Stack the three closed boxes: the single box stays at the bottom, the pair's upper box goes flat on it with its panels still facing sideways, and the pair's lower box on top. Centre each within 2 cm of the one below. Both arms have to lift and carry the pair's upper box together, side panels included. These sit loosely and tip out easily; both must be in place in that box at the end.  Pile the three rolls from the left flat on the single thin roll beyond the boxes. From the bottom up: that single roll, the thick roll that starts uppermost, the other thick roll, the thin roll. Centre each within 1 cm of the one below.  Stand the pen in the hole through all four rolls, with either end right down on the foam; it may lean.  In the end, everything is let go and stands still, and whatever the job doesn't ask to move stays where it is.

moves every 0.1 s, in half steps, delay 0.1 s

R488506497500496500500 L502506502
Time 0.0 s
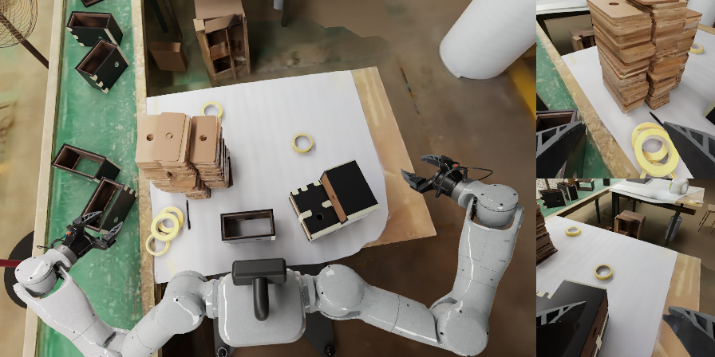C571 R617718336457558569584497554079e614695221 L366748298536556574590500457079e394737196

R474510494498492498500 L504514502
R445524488496482498500 L512532507500500500495
R423532483496474496500 L517544509500500500495e507488482
R397548475492466493500 L525564514498502500492e509488481
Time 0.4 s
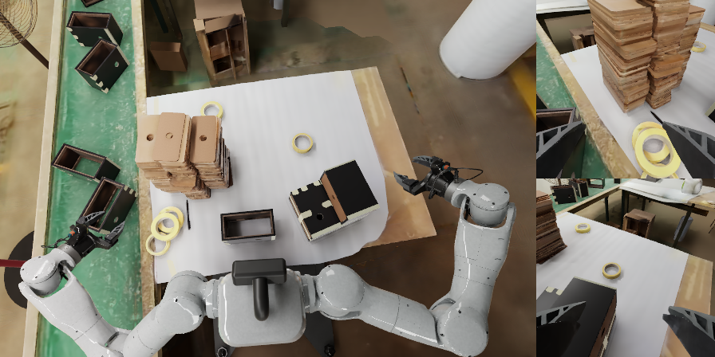C571 R609721335452560564579497562079e614695221 L367752299536556575590500457076e395738195

R384554472493460491500 L529584510496502500494
R376560472493458491494 L535592514498502500490
R374562472493458491494 L537594518498502500493
R374562472495458490492 L539594521498504498490
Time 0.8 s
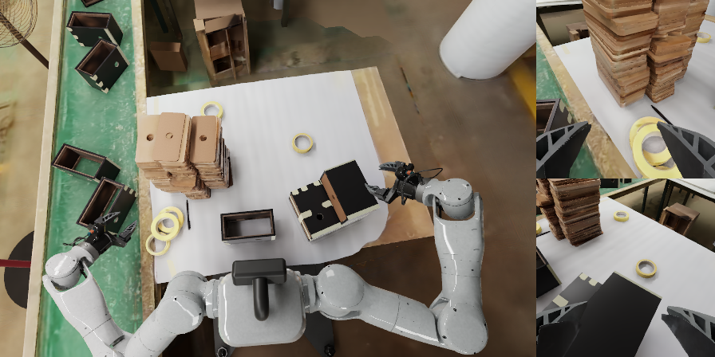C571 R586732329441566546558496581075e615695222 L372768303535557574590501457064e398739193

R376562472495458490494 L539596521498504498493
R376564472495458490491 L535592518498502498491
R376564472497458490493 L533586516500502498493
R376564470497458490489 L527570514500500500493
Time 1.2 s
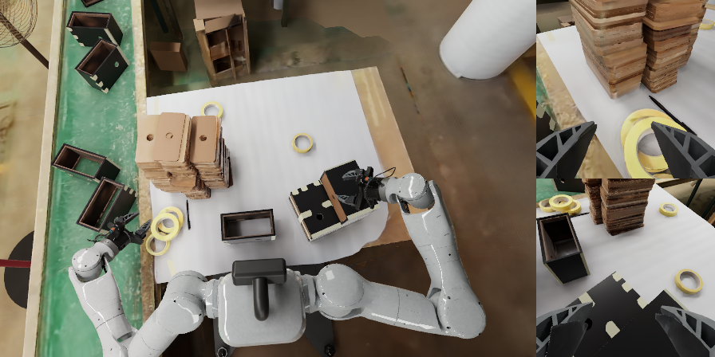C571 R561745324436572526532495595064e617698231 L378787307537557573589501455053e400743194

R378564470497460490492 L523556512
R392556473499466490490 L516536507
R407550476499470492493 L510524505
R435534484500478496495 L504510502
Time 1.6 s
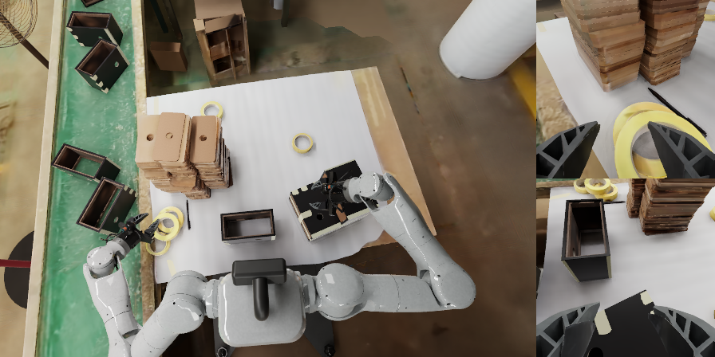C571 R539758319438578509507494600051e618704245 L382797309537557573589500455048e401746195

R457522489500486498500 L502504500
R482510495500494498500
R492502497
hold
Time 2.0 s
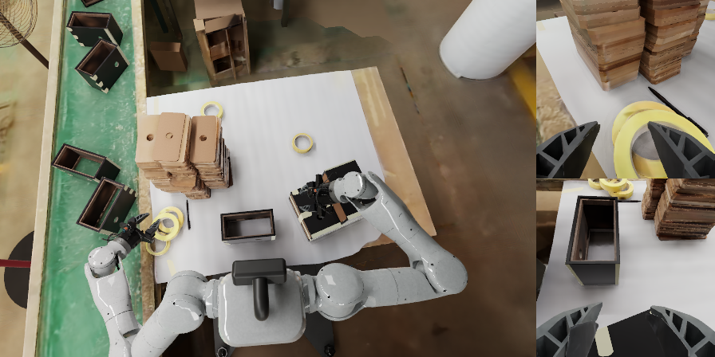C571 R532761317439579504498494600048e617708251 L382798309537557573589500455048e401747195

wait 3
L500512500
L500524500
L500542500
L500556500
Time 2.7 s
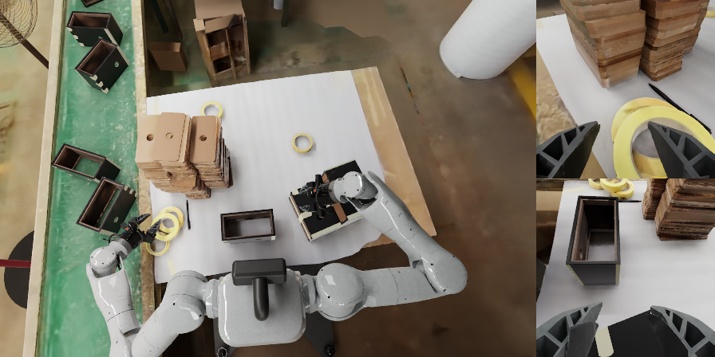C571 R531761317439579503498494600048e617708252 L382802309537557573589501455048e401748196

L502550500498500498491
L502536500498500498491
L500516500500500500460
L498504500500500500460
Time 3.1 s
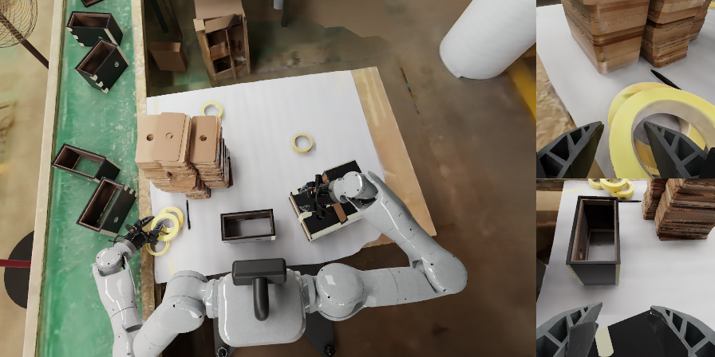C571 R532761317439579503498494600048e617708252 L383810309537557573589500455025e402750198

L498500500500500500475
L500500500500500500476
L500500500500500500476
L500500500500500500476
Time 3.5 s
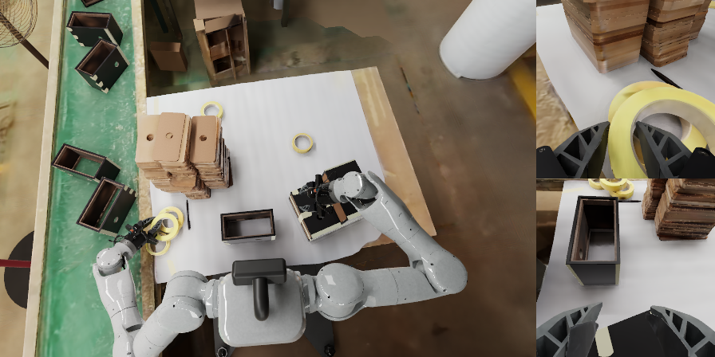C571 R532761317439579503498494600048e617708252 L382810309537557573589500455024e402749198

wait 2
L500488500
L500474500
L508442503502502500490
L516420503502504500490
L552420505502510496490
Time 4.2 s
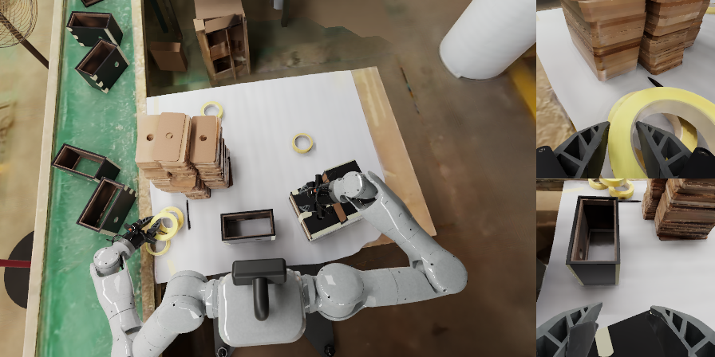C571 R532761317439579503498494600048e617708252 L384803309538557573589499454024e402748196

L586430506504516494490
L614440506507520492490
L622444504507522490490
L630448499507524490490
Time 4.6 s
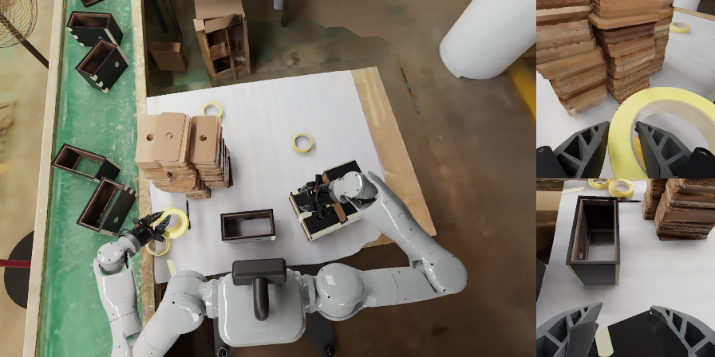C571 R532761317439579503498494600048e617708252 L405788310550552569582496443024e404746193

L633452495507524492490
L633454491507522492490
L633456491507522490490
L634464499507522492490
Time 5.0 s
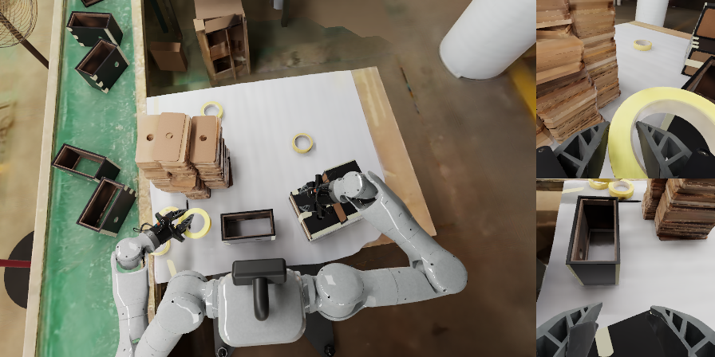C571 R532761317439579503498494600048e617708252 L431779309563546562572495431024e405747192

L636468511506522494490
L637474525506522496490
L636478533506522498490
L636480537504522498490
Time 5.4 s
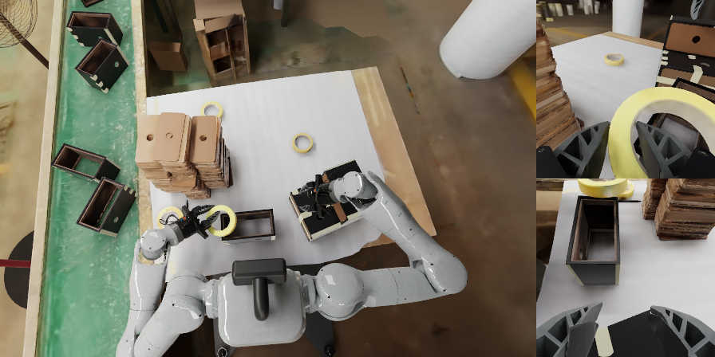C571 R532761317439579503498494600048e617708252 L455775313571543555563495423024e403751198

L636482541504520498490
L633484547506520498490
L633486549504520500490
L631488553504520500490
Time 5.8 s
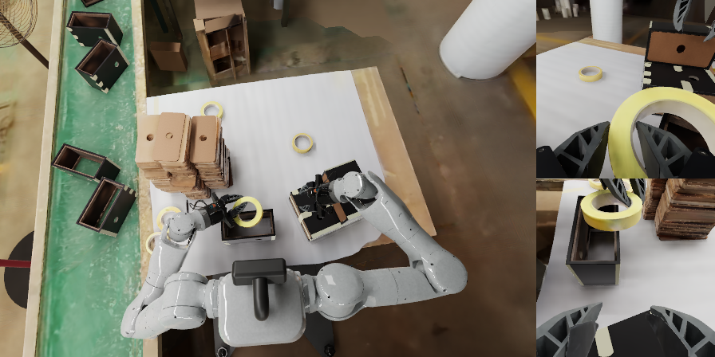C571 R532761317439579503498494600048e617708252 L484773323578543545551497414024e402761223

L631486555506520498490
L627490557504518500490
L624490558502516502490
L611492551502514502490
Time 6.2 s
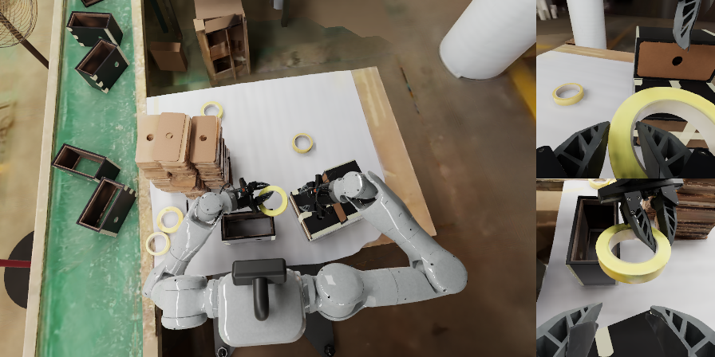C571 R532761317439579503498494600048e617708252 L507772333583542537542499409024e411769245

L595494544502514500490
L564496530502510500490
L539496521
L518498507
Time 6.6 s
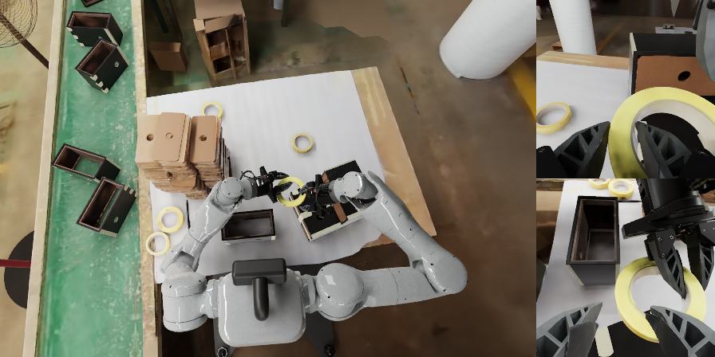C571 R532761317439579503498494600048e617708252 L524772342585542531535500406024e422770261

L506498502
hold
hold
L502496500
L502496500
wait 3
R492514499
R482526501
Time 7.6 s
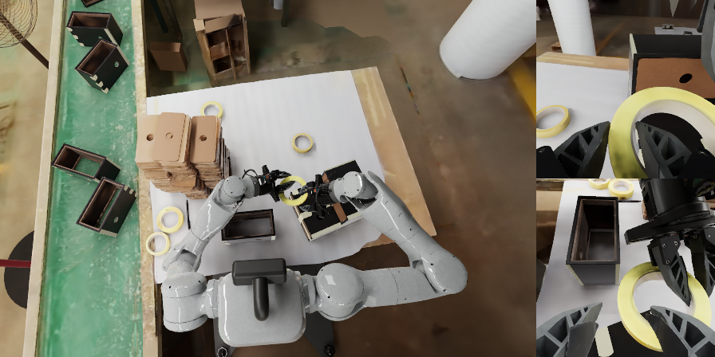C571 R531762317439579504498493600048e617708253 L525771342585542531534500406024e423770262

R468550498500500498500
R458564497
R462556491498498498492
R472540492500498498492
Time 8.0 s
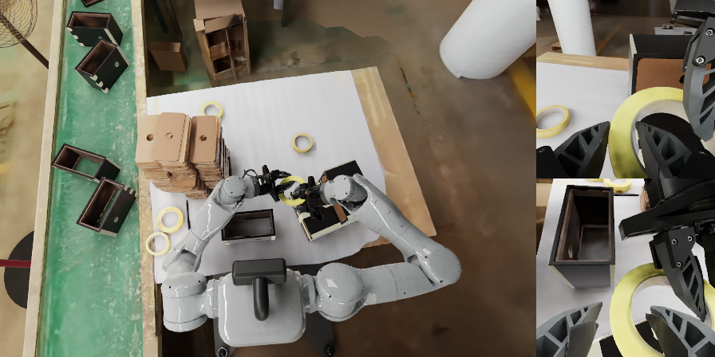C571 R525772318440580505498493600044e616711257 L525771342585542531534500406023e423770262

R484520495500498500460
R494508494498498500460
R500502498500500500475
R498502498500500500477
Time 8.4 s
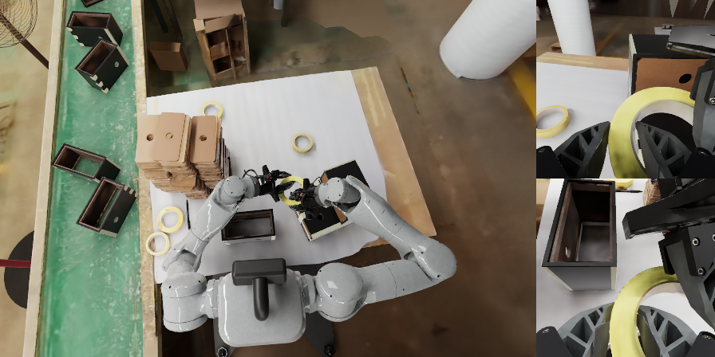C571 R523775318441580505498492600024e615713259 L525771342585542531534500406023e423770262

R498502498500500500477
R500502498500500500477
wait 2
L498500500500500500523
L498500500500500500523
L498500500500500500519
hold
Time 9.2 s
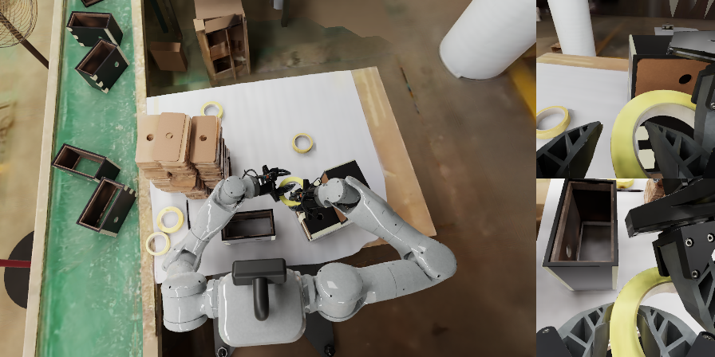C571 R523775317441580505497492600024e615713259 L525771342585542531534500406045e423770262

hold
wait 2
L488496495
L478490493
L451482481
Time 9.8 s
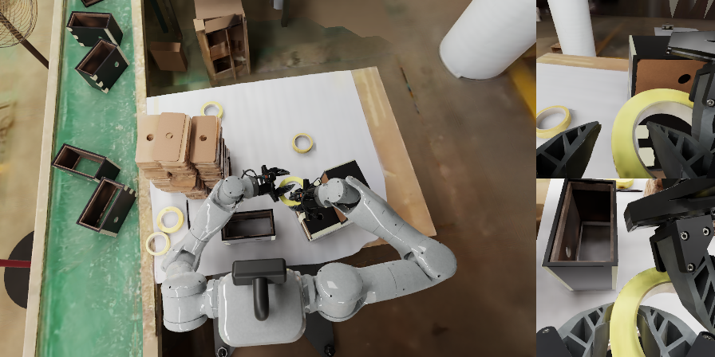C571 R523775317441580505498492600024e615713259 L522770341585542531534500406045e420769259

L428476469500498500500
R499500508500508502490 L401488455504488498500
R499500516500516504490 L388502440506482496500
R500504534500534506490 L384518432504480496500e424472351
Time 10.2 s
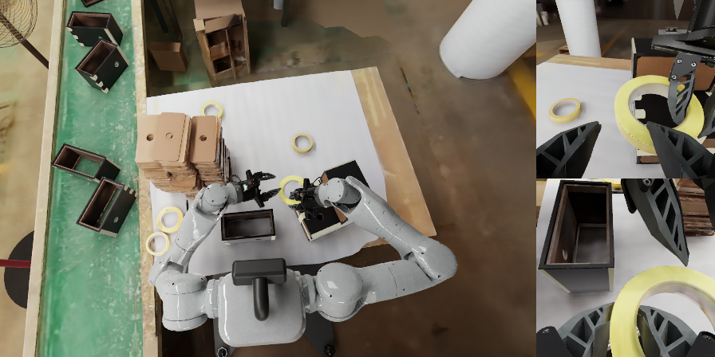C571 R523775319440579509503492600024e615713258 L504767333584539538540502409045e410766244

R501508550497548508490 L382520432506480496500e434452341
R502514562497560510490 L378526438504480498500
R499516570497568510490 L375530444500478500500
R497522568493570508490 L371536457498478502500
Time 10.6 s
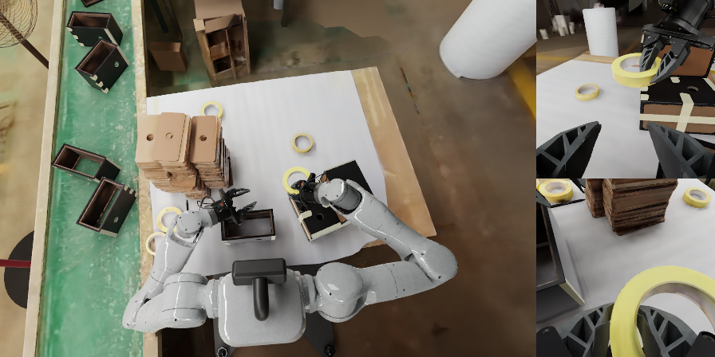C571 R523776332442575531541494591024e615714258 L483769322579535550551505414045e400759218

R495524568492570505490 L368538465496480502500
R493528570490570503490 L363542481492480501500
R491530572490570501490 L362544491490480501500
R491534576486572499490 L362544501490480503500
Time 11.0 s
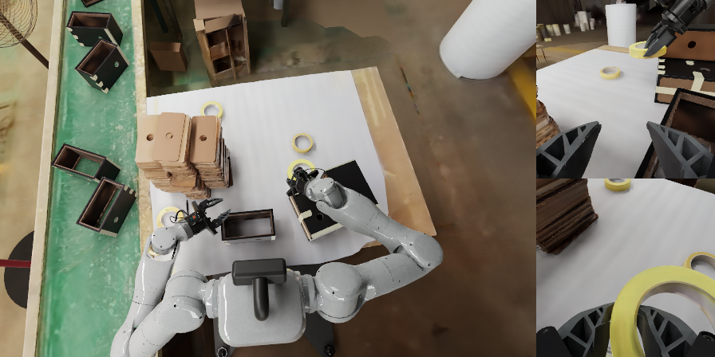C571 R524780347463576553582500557024e610723267 L457776316572536559562503422045e400749200

R489536577484574499490 L363544507490482503500
R487534571484564497490 L365546507490480503500
R486528559484552497490 L365550507488478505500
R491520544488536497490 L367552503487478507500
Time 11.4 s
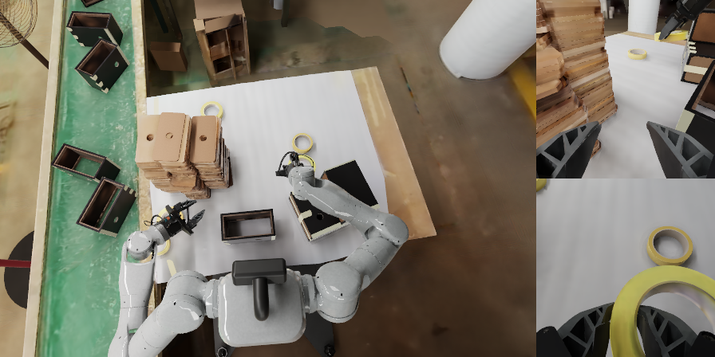C571 R525787362494583555600501510024e595736283 L429785317563542565572499430045e400746197

R490512527494520498490e461492540 L367552503489478507500
R497506512498508498490e486482523 L371554503489476509500
R500500506 L374556502487474509500
L390550501489478509500
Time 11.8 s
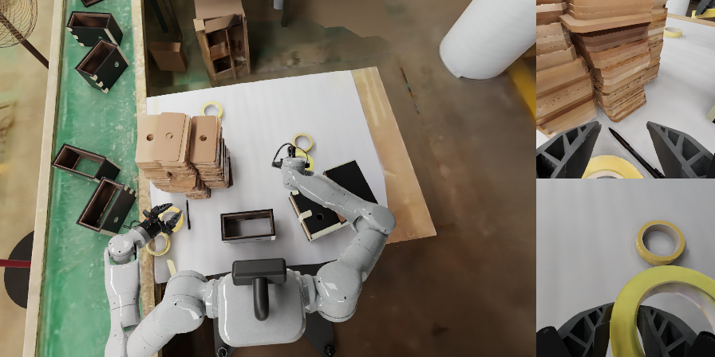C571 R524790367502585552600500496024e588736290 L400797318548552571584498445045e397746199

L404544500491480507500
Re503482508 L436530500494486506500
Re503478508 L460522499496492504500
R506498502 L484512499
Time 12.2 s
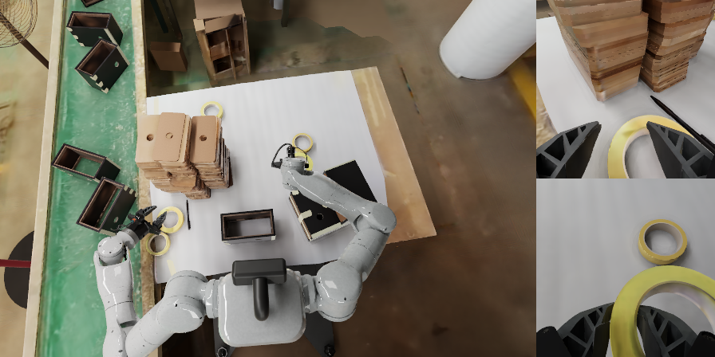C571 R523790367502585552600500496024e588735291 L386803318538557573589500454045e396746201

L496506498
hold
hold
hold
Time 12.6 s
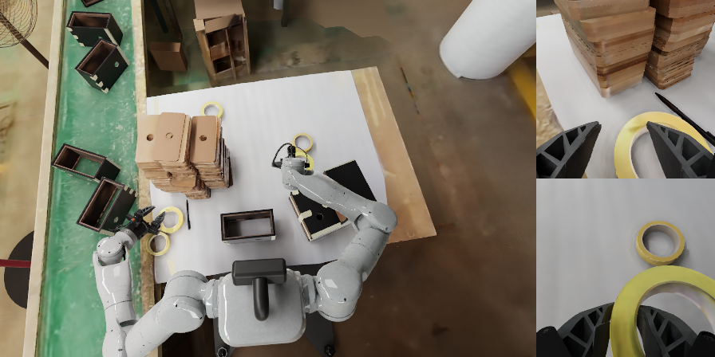C571 R524790367502585552600500496024e588734291 L385803318538557573589500454045e396746202

hold
hold
hold
hold
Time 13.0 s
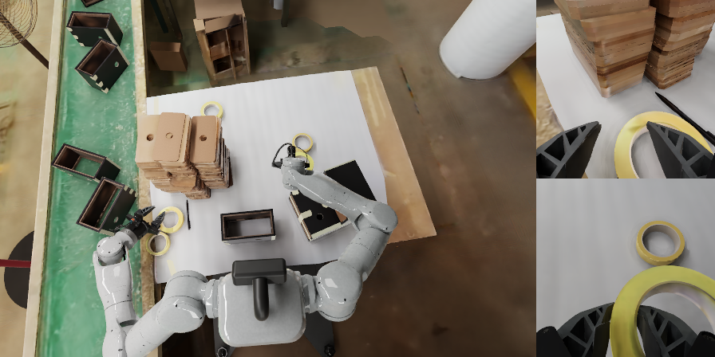C571 R524790367502585552600500496024e588734292 L385803318537557573589500454045e396746202

R501504514502502500490 L500514500
R504510526504502500490 L500524500
R510522559510504499490 L498542500
R514532587514506497490 L498556500
R521544610518508495490 L500548500500498500492
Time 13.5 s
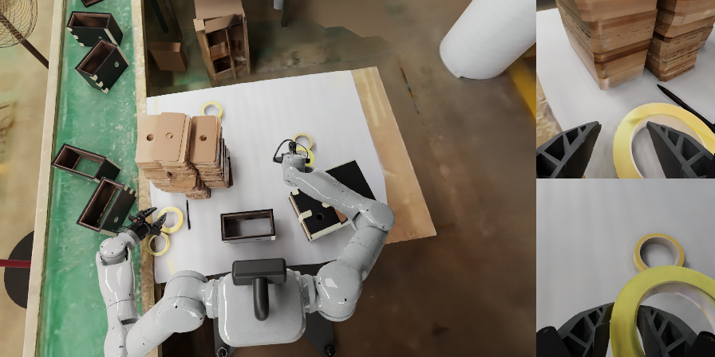C571 R526793379504581559600500493024e584735294 L385812317537557573589500454045e396748203

R524546624520508495490 L500534500500498500492
R524548614518508495490 L500514502500500498460
R521544604516508497490 L498504502500500498461
R512550565510504497490 L498498504500500500476
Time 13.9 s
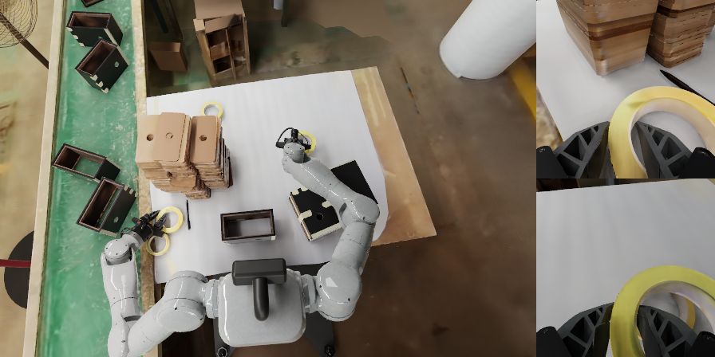C571 R530801401508572569599499489024e575737298 L385816317537557573589500455023e397750205

R506552530504504498490 L498500502500500500477
R500544506 L498486502500500500477
R498532500 L498474502500500500477
R498516500500500498518 L506442502
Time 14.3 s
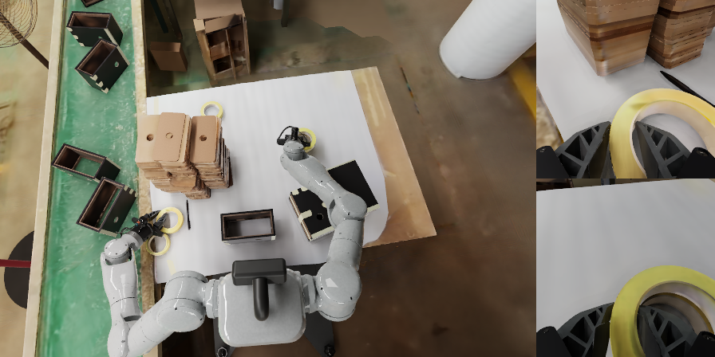C571 R532810407511570571599499487024e568740300 L385814317537558573589499455023e397749204

R496506498500498500518 L514418503502504500490
R496502498500498500514 L550408505504510494490
R498502498 L580414507505514488490
R498492498 L602420507507518486490
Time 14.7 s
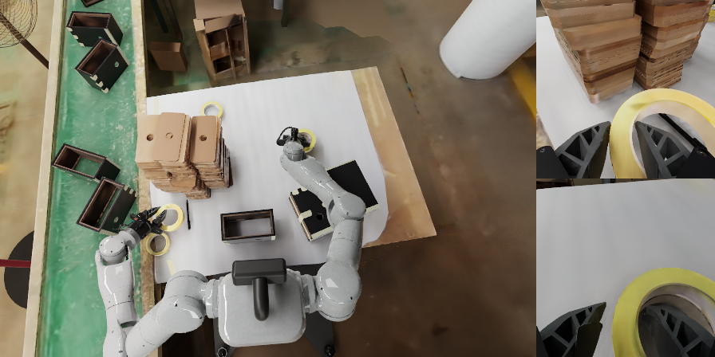C571 R531811407510569571599498487040e568740300 L395798318544555571586495450023e397746200

R498482498 L610424507507520486490
R498454494500498500500 L618432504507518488490
R501432490500494500500 L620438502509518491490
R498420464500474500500 L626446498511516493490
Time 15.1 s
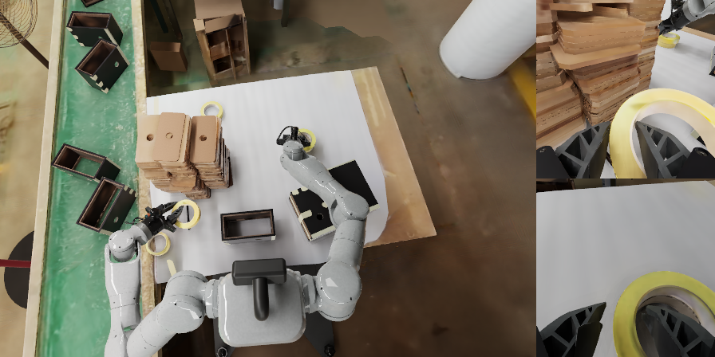C571 R531803406509570571599498489040e574737298 L418784319557547567579491439022e399746198

R498420436500458500500 L628452499510514495490
R502430410500446498500 L633458495510516495490
R499436398500438498500 L635460497512516495490
R503442390498436498500 L636466503512516497490
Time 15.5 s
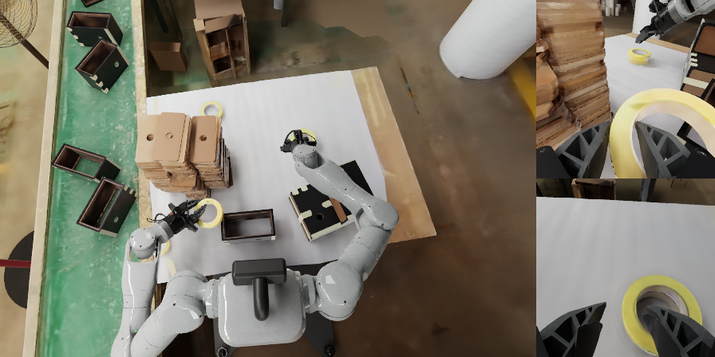C571 R529789389482570569596498528040e593728289 L444776319565540564572494431022e401749199

R507442390498438496500 L638472509510516499490
R507446390498440494500 L637476517506520498490
R507450388498442494500 L637478523506522498490
R509454388498444494500 L634482533506522502490
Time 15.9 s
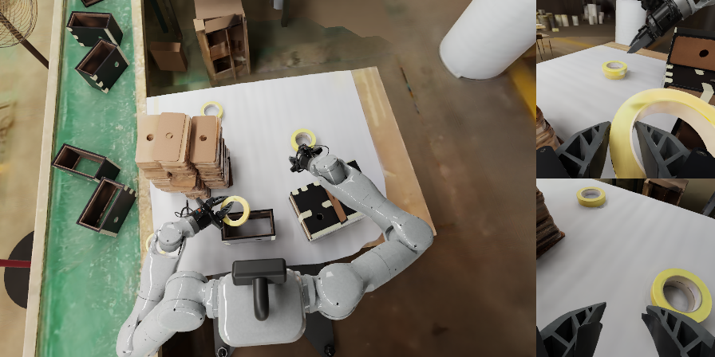C571 R529779368458572555577496564040e607718276 L467773322571538559565497424022e401755207

R509456388498444494500 L636486535504524502490
R507456388498444494500 L634486541504524502490
R507456388499444492500 L631490545502524502490
R507458388499446492500 L629490549500524502490
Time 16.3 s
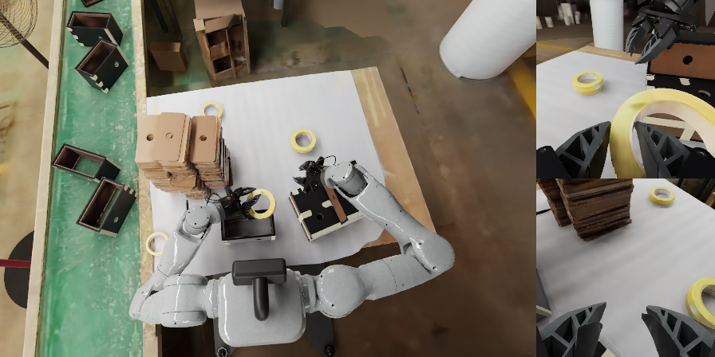C571 R530769341441576528537495593040e614710261 L497771330579539547551499414022e406765234

R505460392500448494500 L627494551500524504490
R506466410500456494500 L609494545500522504490
R505474424500464494500 L592496540500518504490
R501482450500476496505 L560498530500512502490
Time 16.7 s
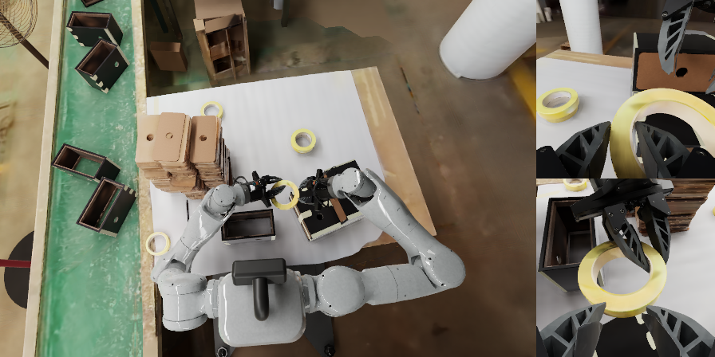C571 R531763323439579509507495600040e616707254 L517771338584541535539500408022e416769255

R500488470500486498505 L539500517500508502490
R501494486502494500500 L517500509
R500498496 L508496503
hold
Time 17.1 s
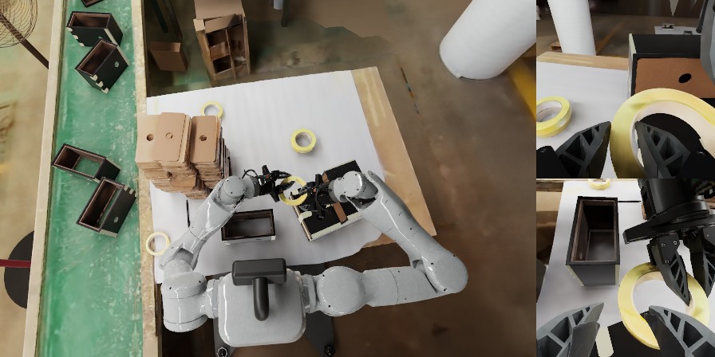C571 R532761317439579504498494600045e617707252 L524771342585543531534500406022e421768263

hold
hold
R492512499
R482526501
R466550498502498500500
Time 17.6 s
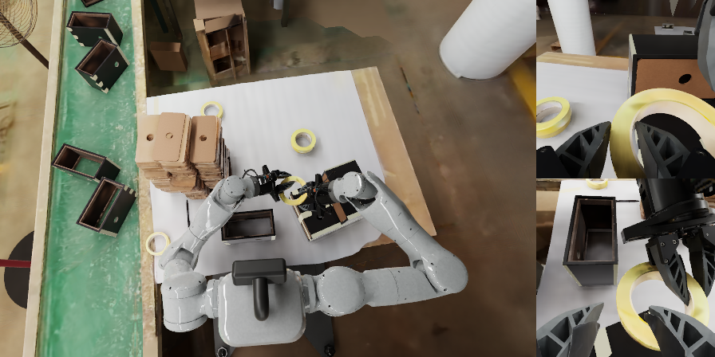C571 R531763318439579504499493600045e617707253 L525771342585543531534500406022e421768263

R458564499504498500500
R462556493500496500493
R472542492500496500493
R486522497500498500460
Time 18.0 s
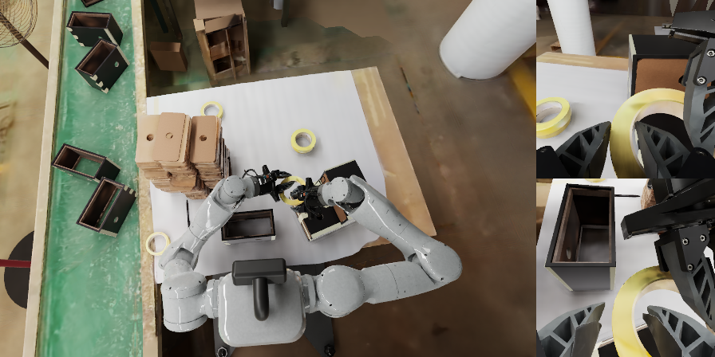C571 R523774318439579506498490599039e616709257 L525771342585543531534500406022e421768264

R494508496498500500462
R498502498500500500477
R498502498500500500478
R498500498500500500478
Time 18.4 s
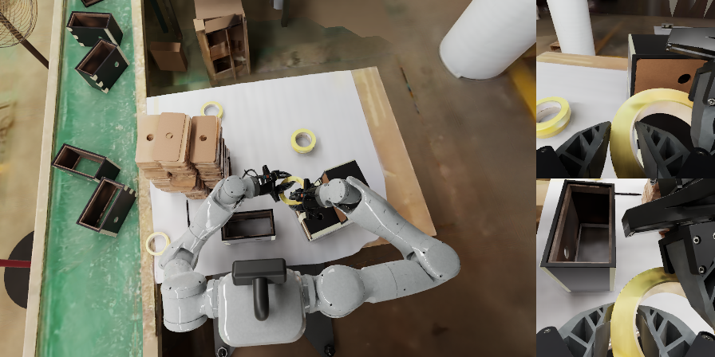C571 R523775318439579506498490600023e615710258 L525771342585543531534500406022e421768264

R498500498500500500478
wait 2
L498500502500500500523
L498500502500500500523
L500500500500500500518
hold
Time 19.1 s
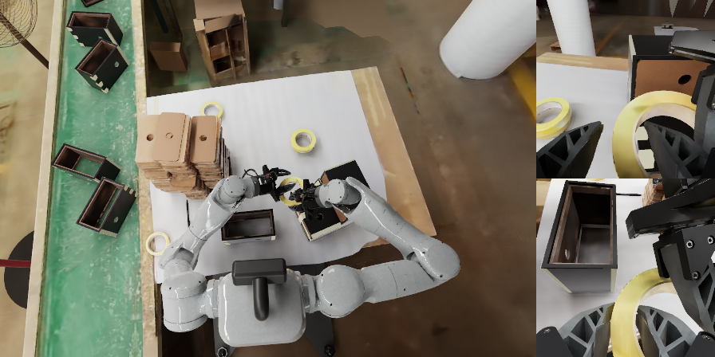C571 R522775317439579506497490600023e615710258 L525771342585542531534500406043e421768264

hold
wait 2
L488496495
L477490490
L449482481500498500500
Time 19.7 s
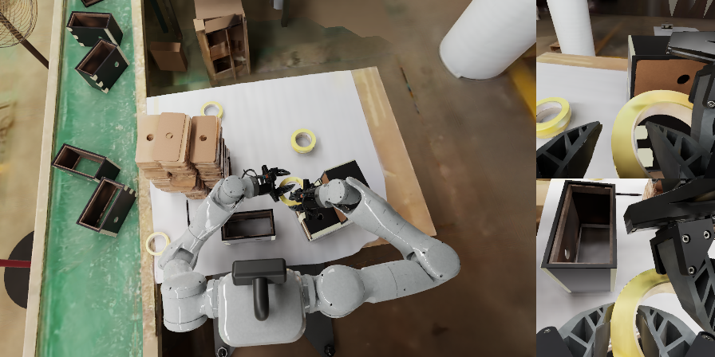C571 R522775318439579506497490600023e615710258 L523770341585542531534500406043e419768262

L428476471502496498500
R499500508498506500490 L403490455504490498500
R501502514498514500490 L390506441504486496500e416480378
R500504532498528502490 L384518430504482496500
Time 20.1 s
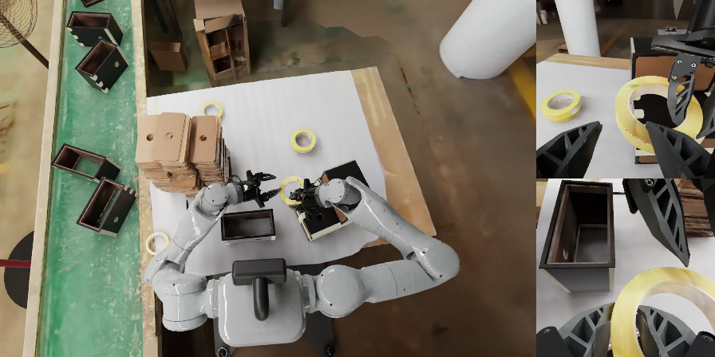C571 R523775319439579508501491600023e615710259 L507767334584540536538501408043e408765250

R499506544496540504490 L384524430504480498500
R498510556494552502490 L384526430504482498495
R500514564494560502490 L382528434502482498495
R498516564494562502490 L376534440498482498500
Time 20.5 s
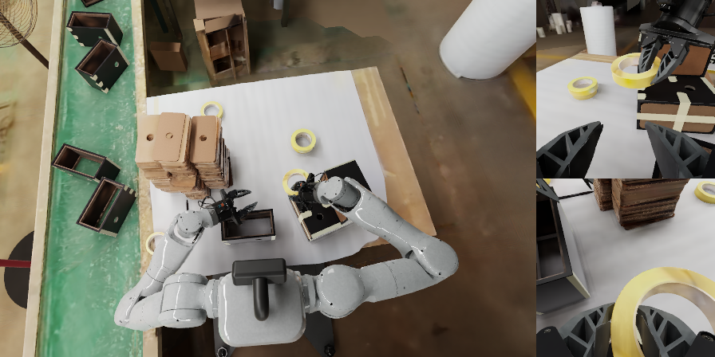C571 R523777332445579529541495591023e614712262 L481770319580535550551504414039e396753217

R498516562492564501490 L373534443498482500500e517434371
R494516560492564499490 L369536453496480502500e533448392
R496518562490564499490 L366536461494480502500
R494520562490564499490 L366536469492482503500
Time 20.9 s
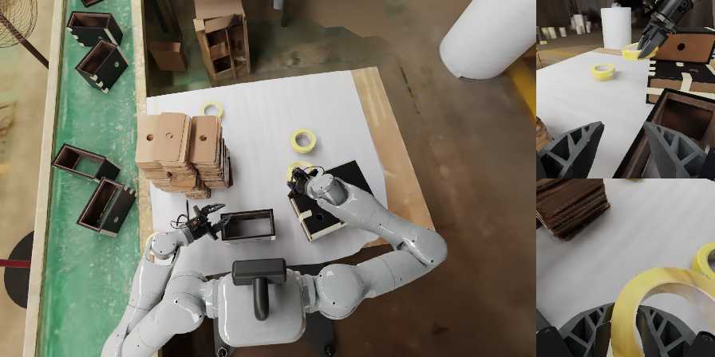C571 R524780346465581547580500560023e609717271 L455776309574534558561502421039e398741195

R494518564490564497490 L365536475490484503500
R492520560490562497490 L365536479490484505500
R492518560490562497490 L363538481490482505500
R493516550490554497490 L367542477490480505500
